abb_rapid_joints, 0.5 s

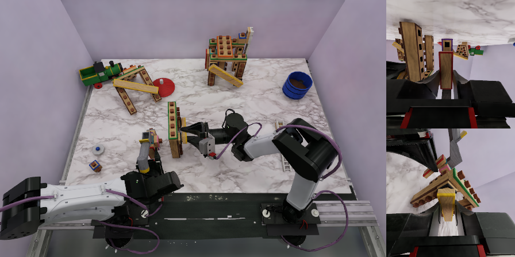R joints 41 106 40 63 -51 -56, 262 76 129, -5 100 -5, 62 7 78, 31. L joints -73 56 22 -37 -53 110, 200 195 107, 82 5 -58, -11 99 -6, 31. Camera -107 49 848, 48 -1 -88, -1 -100 0
T_ROB_R: MoveAbsJ [41.3,106.4,39.5,63.1,-51.3,-55.7], vmax, fine, tool0;
T_ROB_R: g_MoveTo 31.3;
T_ROB_L: MoveAbsJ [-72.6,55.9,21.5,-36.7,-52.8,109.7], vmax, fine, tool0;
T_ROB_L: g_MoveTo 31.2;

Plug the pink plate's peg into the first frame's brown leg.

T_ROB_R: MoveAbsJ [38.6,108.5,50.1,52.7,-61.4,-52.3], vmax, fine, tool0;
T_ROB_R: g_MoveTo 20.6;
T_ROB_L: MoveAbsJ [-73.3,61.5,28.0,-43.9,-55.9,103.0], vmax, fine, tool0;
T_ROB_L: g_MoveTo 0.0;
